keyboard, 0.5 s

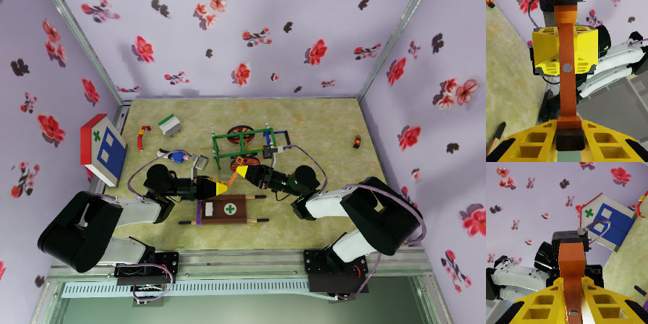R -8 625 337, -96 -15 24, -1 87 49, 11. L -60 652 291, 100 -3 -3, -4 -85 -52, 16. Camera 847, 0 86 50, 100 0 0

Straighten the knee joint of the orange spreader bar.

R> a1 s2 k1 z15 L> x16
